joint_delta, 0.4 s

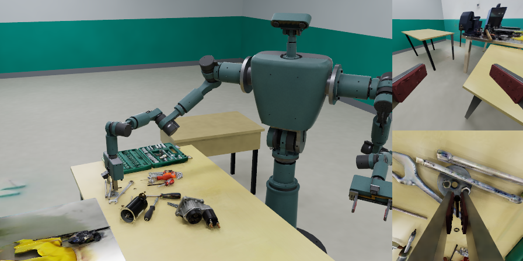R joints 151 -66 62 46 36 -94 -145, 574 -592 32, 0 0 -100, -55 -84 0, 7. L joints -62 -92 107 -139 29 33 -18, 514 417 180, 96 -1 -26, -1 -100 0, 86. Base. Camera 1750 480 862, -82 -46 -34, -49 87 0

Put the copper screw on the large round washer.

R500493495478501519490515 B500500501
